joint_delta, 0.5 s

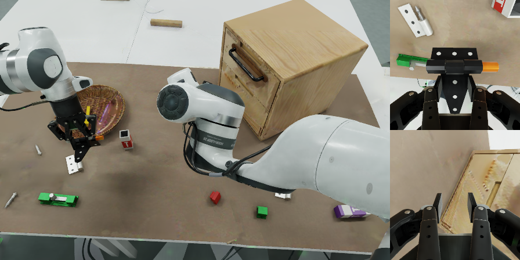R joints 39 5 3 -114 -48 131 4, 548 -10 220, 64 -20 -75, 68 -32 66, 37. L joints -8 -5 9 -120 -7 91 -7, 410 369 170, -40 -13 -91, 21 -98 5, 43. Camera -2 -3 862, 57 3 -82, 5 -100 0

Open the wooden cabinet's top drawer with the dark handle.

R515548479567331406648499 L496496505514514473497490
